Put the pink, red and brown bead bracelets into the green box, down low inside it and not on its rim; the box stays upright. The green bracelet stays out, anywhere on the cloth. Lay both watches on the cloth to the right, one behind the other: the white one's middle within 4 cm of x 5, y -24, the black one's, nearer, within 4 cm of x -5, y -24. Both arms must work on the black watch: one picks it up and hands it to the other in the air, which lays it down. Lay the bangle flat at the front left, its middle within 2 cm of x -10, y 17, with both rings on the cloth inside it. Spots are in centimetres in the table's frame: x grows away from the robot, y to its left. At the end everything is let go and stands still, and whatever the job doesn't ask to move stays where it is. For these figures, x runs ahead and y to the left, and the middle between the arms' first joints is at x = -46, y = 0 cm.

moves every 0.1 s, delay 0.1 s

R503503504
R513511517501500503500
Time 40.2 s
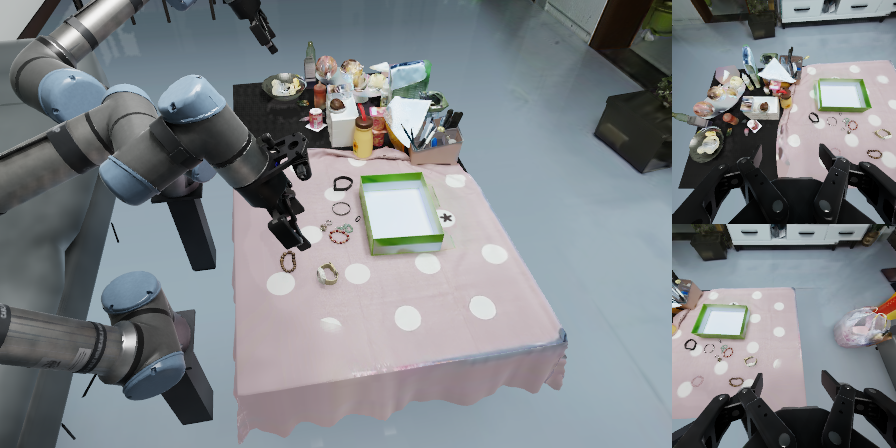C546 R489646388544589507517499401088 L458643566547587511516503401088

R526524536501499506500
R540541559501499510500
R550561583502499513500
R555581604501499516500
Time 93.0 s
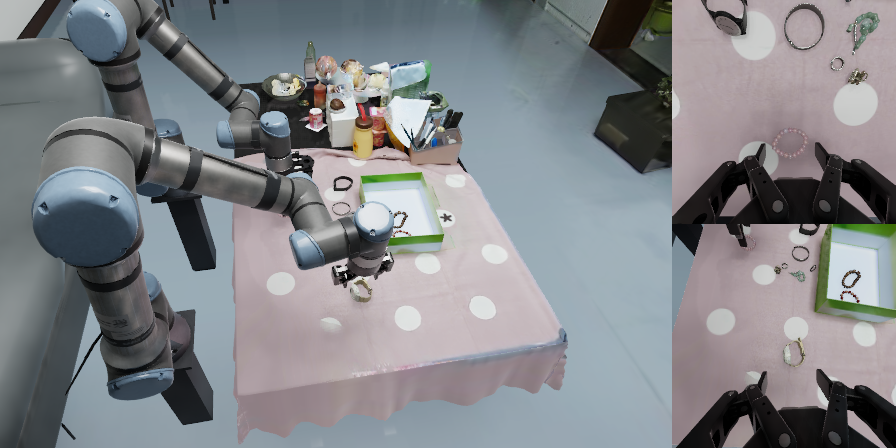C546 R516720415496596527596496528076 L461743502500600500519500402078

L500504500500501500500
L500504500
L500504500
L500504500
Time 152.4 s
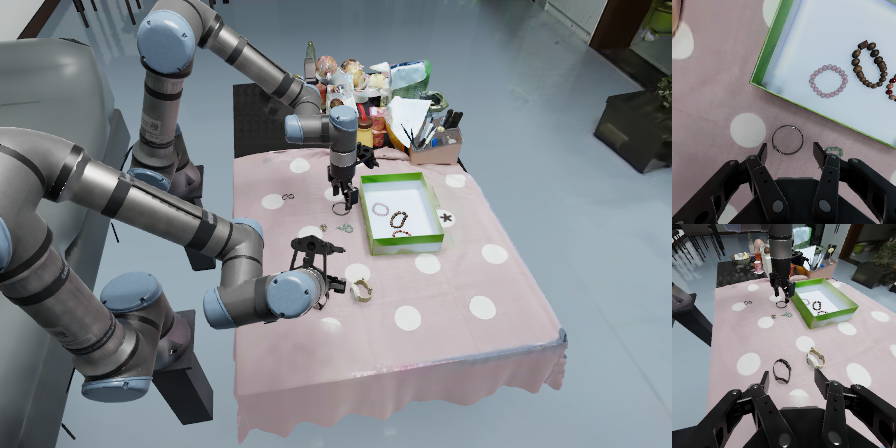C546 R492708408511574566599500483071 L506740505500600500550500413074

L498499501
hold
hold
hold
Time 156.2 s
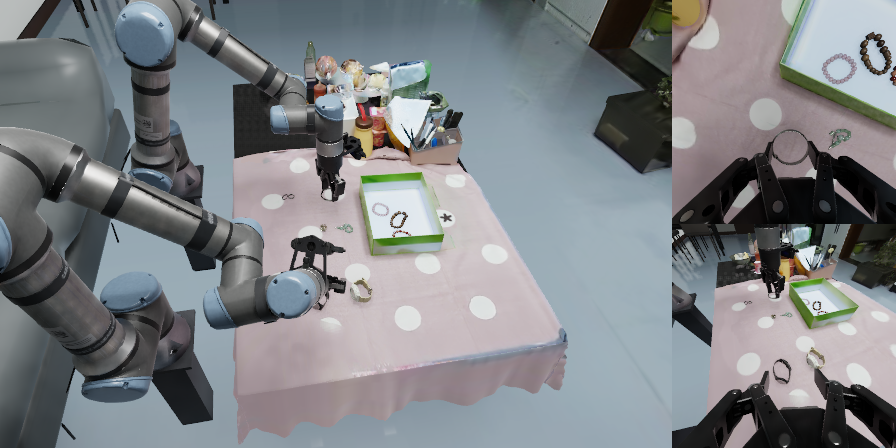C546 R492708408511574566599500483071 L497734508500600500550500414058

L498495501
L499497500
L500497500
hold
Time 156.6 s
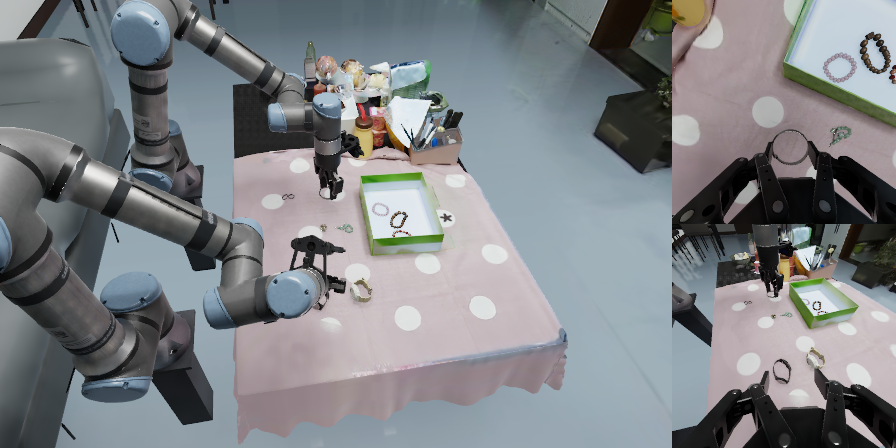C546 R492708408511574566599500483071 L496733508500600500550500413058

hold
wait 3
L491502504
L467506514
L435512525
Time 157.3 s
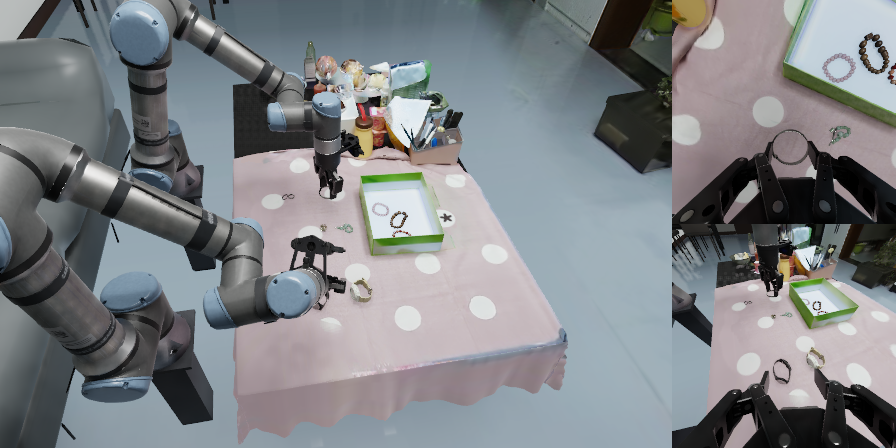C546 R492708408511574566599500483071 L495732509500600500550500413058

L407518532
L394523532
L404522525
L430517516
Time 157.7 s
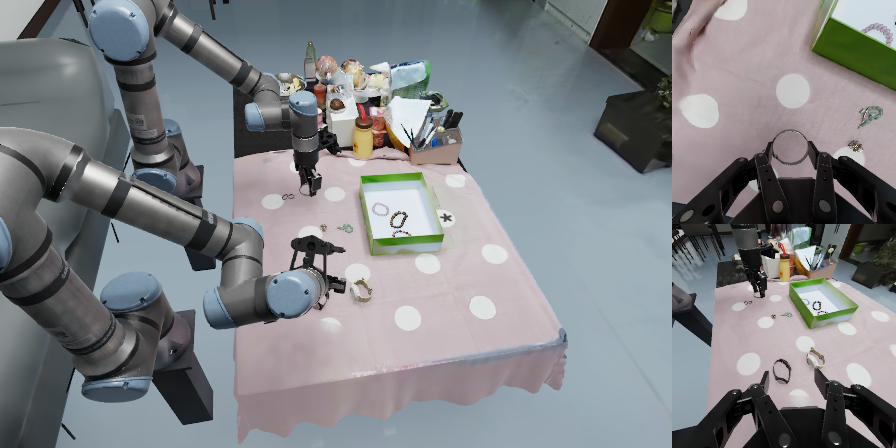C546 R492708408511574566599500483071 L476736515500600500550500413058

L456512509
L476507504
L488504502
L495502501
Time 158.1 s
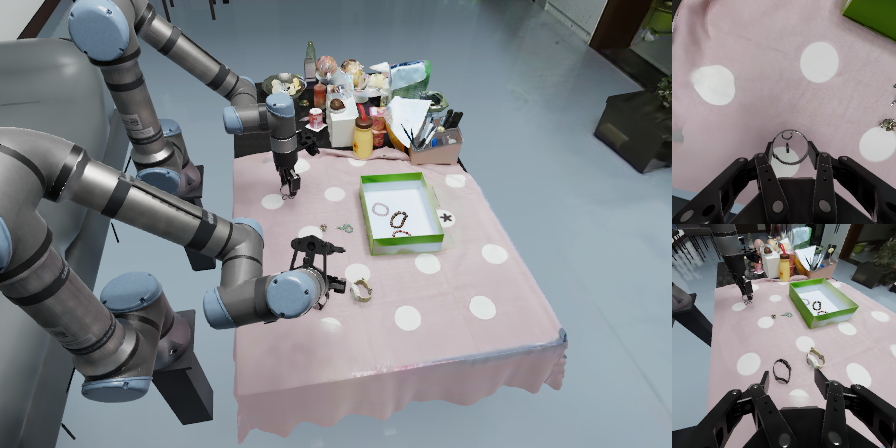C546 R492708408511574566599500483071 L463739518500600500550500413058

L497501500
hold
hold
hold
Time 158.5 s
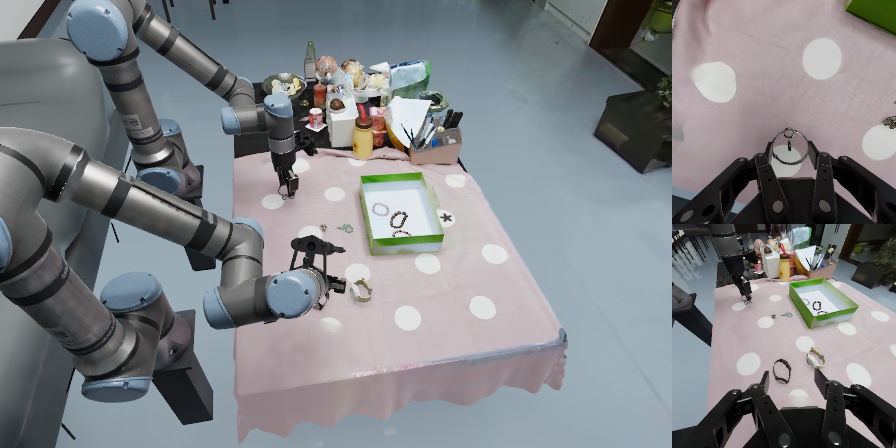C546 R492708408511574566599500483071 L462739518500600500550500413058

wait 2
L501502501
L501505501
L501508501
L501512501
L500514501
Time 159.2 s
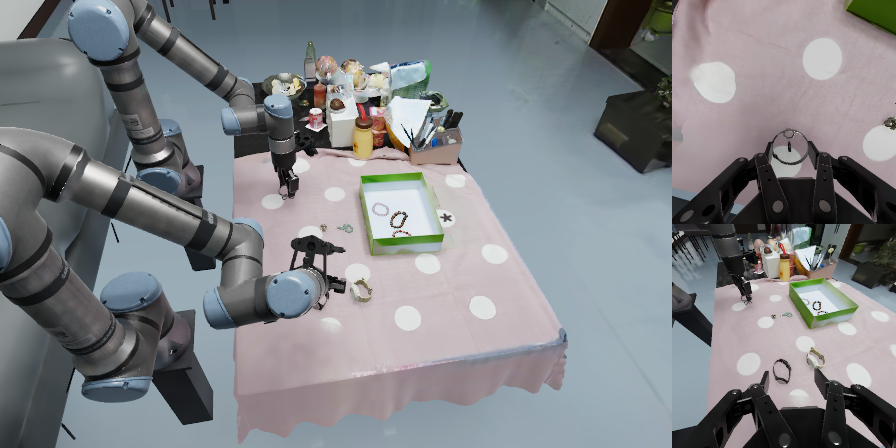C546 R492708408511574566599500483071 L462740519500600500550500414058

L500516500
L500516500
L499515500
L499513500
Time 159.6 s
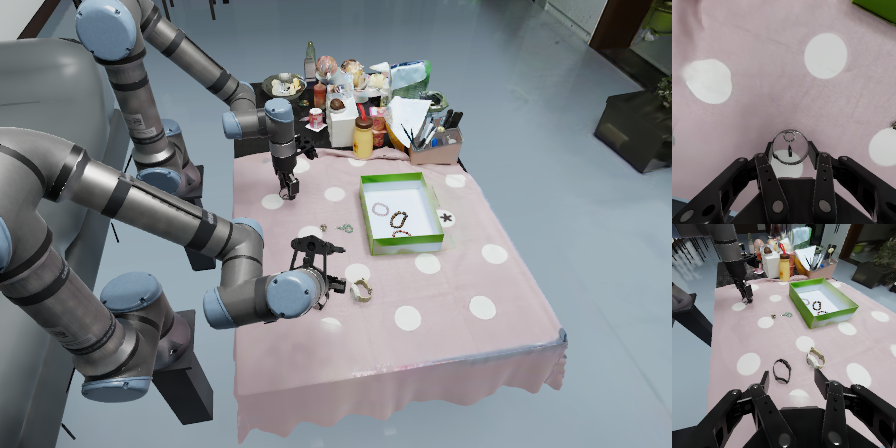C546 R492708408511574566599500483071 L463743519500600500550500414058

L499511500
L499509500
L500508500
L500506500
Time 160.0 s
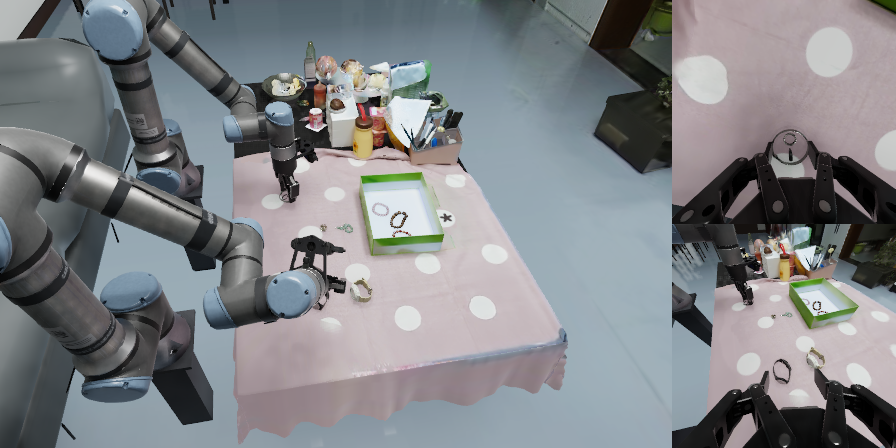C546 R492708408511574566599500483071 L462746519500600500550500414058

L500504500
L499502500500500500514
L499501500500500500514
L499500500500500500514
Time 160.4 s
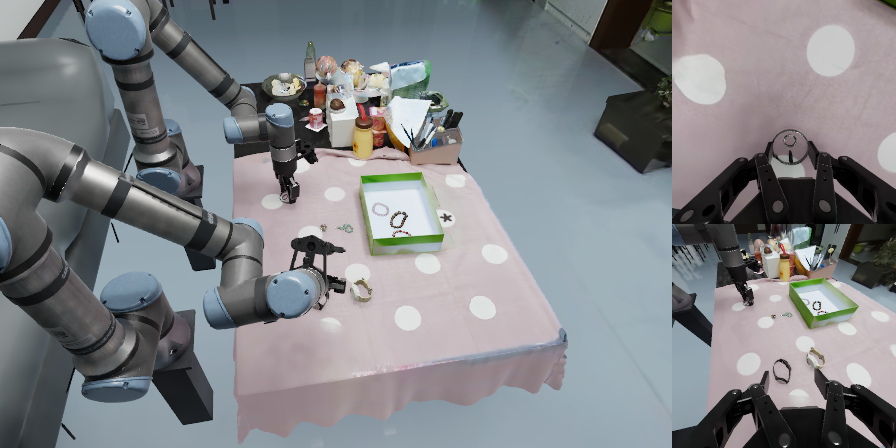C546 R492708408511574566599500483071 L462747519500600500550500414058

L500500500500500500514
L500493500500500500513
L500487500
L500473501
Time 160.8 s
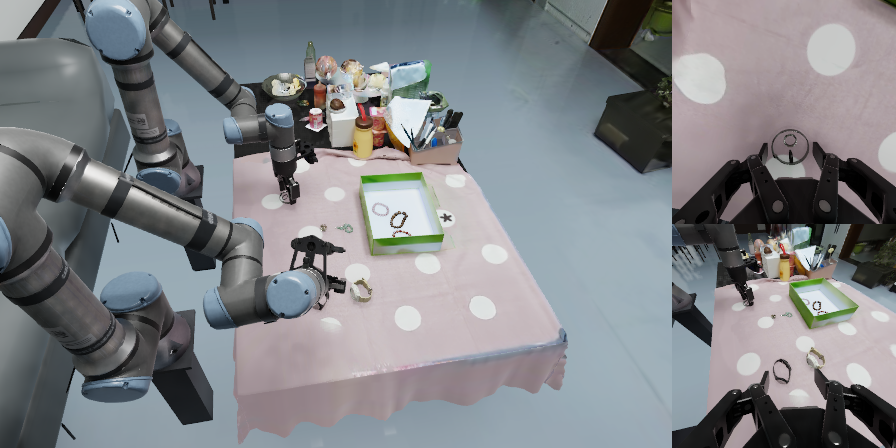C546 R492708408511574566599500483071 L462747519500600500550500414072

L500460501
L497447506500500500516
L494438510500500500517
L490431515500500500517
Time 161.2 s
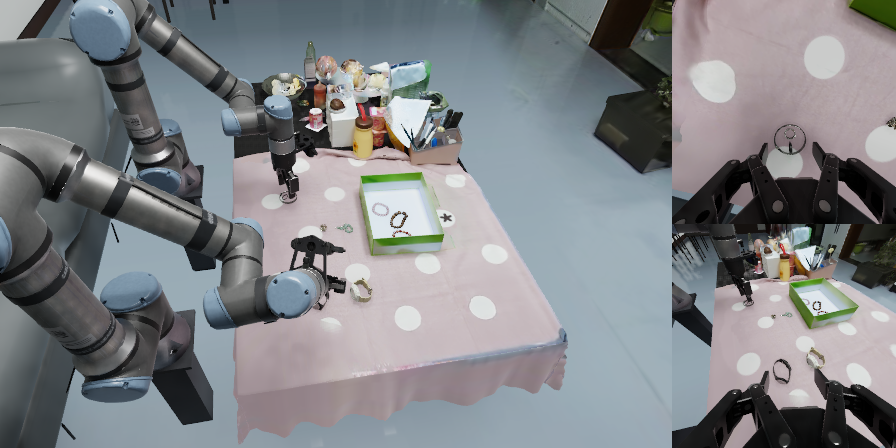C546 R492708408511574566599500483071 L462739519500600500550500414071

L486427519500500500517
L486435519500500500510
L487444517
L491461512
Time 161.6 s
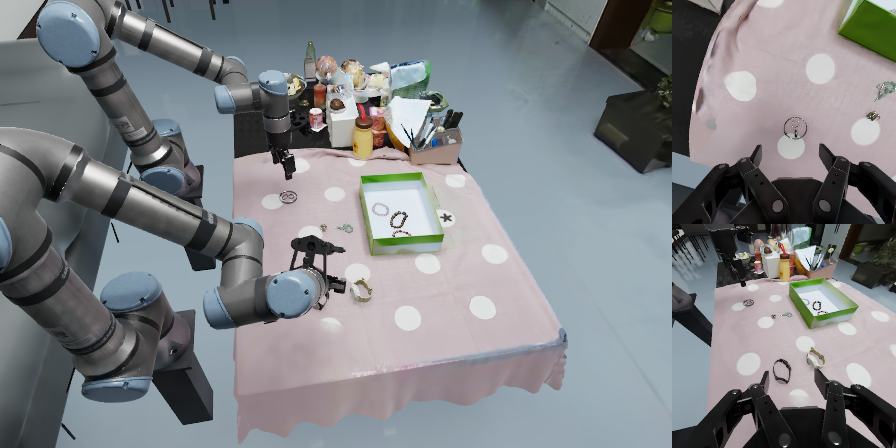C546 R492708408511574566599500483071 L459723523500600500550500414088

L495475507
L497486504
L499492502
L500496501
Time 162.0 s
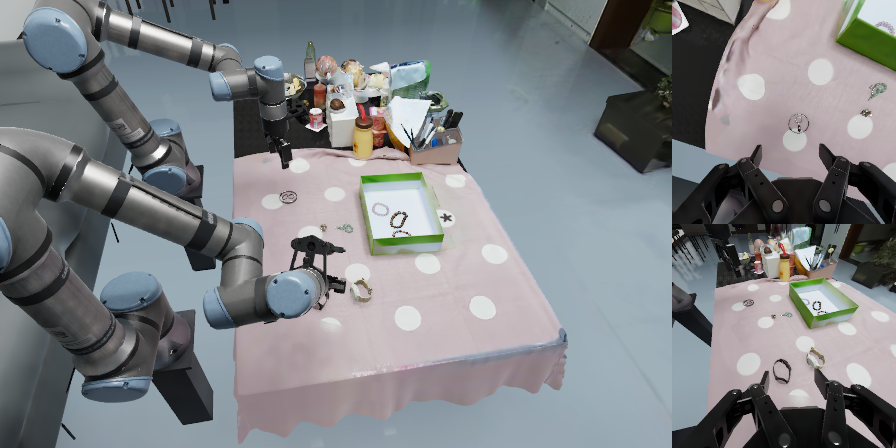C546 R492708408511574566599500483071 L457716525500600500550500414088

L500497501
L500498500
hold
hold
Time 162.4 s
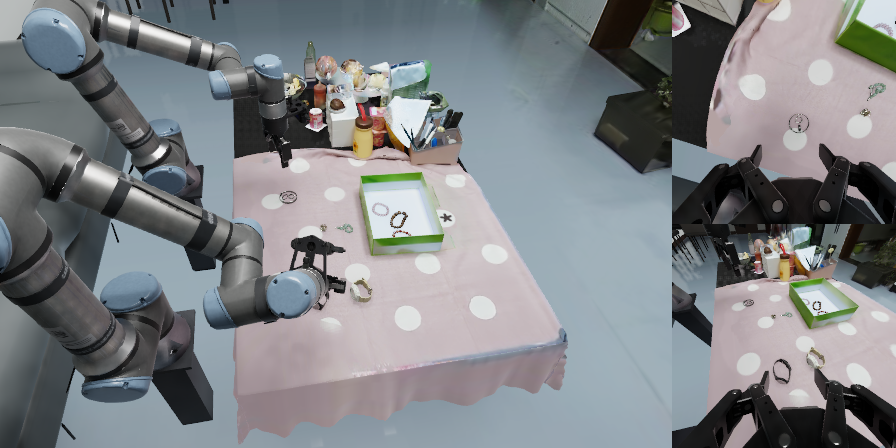C546 R492708408511574566599500483071 L457715525500600500550500414088

hold
hold
hold
hold
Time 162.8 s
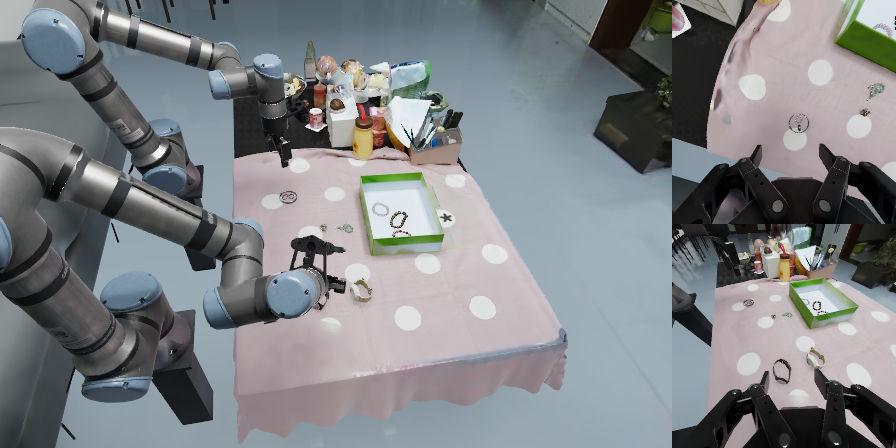C546 R492708408511574566599500483071 L457715525500600500550500414088

hold
hold
hold
hold
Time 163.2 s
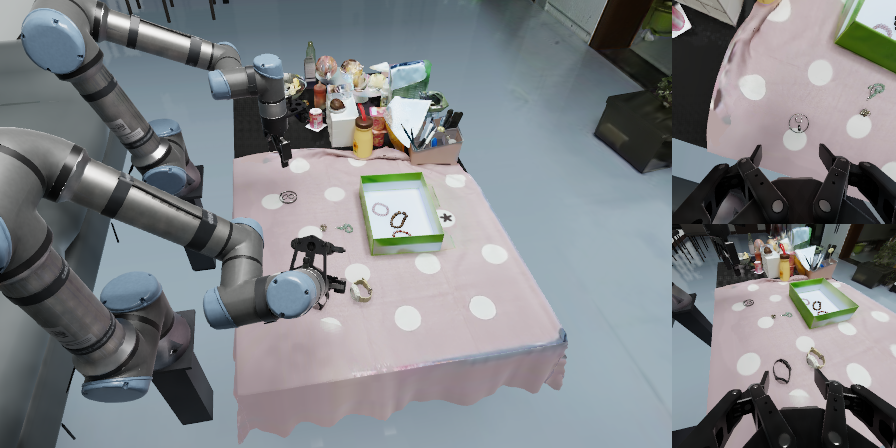C546 R492708408511574566599500483071 L457715525500600500550500414088

hold
hold
hold
hold
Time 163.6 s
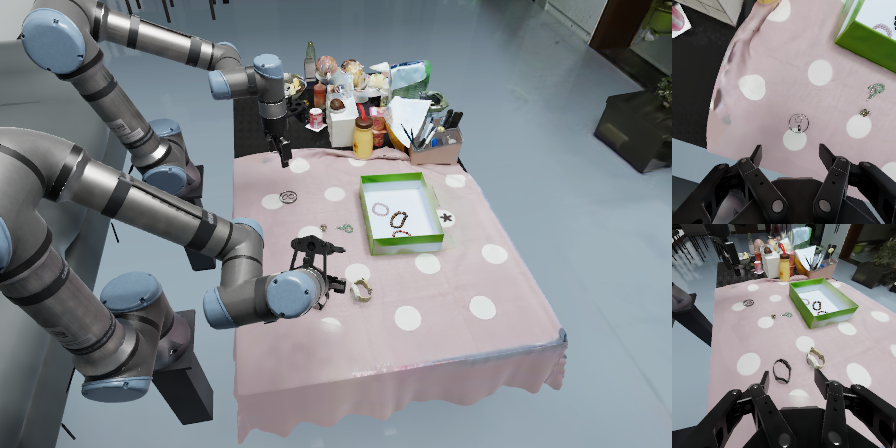C546 R492708408511574566599500483071 L457715525500600500550500414088

done
